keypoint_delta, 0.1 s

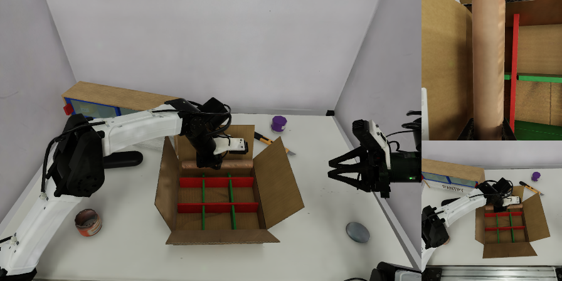R 269 405 365, -85 42 33, -37 -2 -93, 29. L 30 586 543, 34 92 21, 4 21 -98, 25. Camera 678, 1 67 74, 100 -2 0

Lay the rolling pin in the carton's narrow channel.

R500500500502500504498500496 L499512502500497513501503487
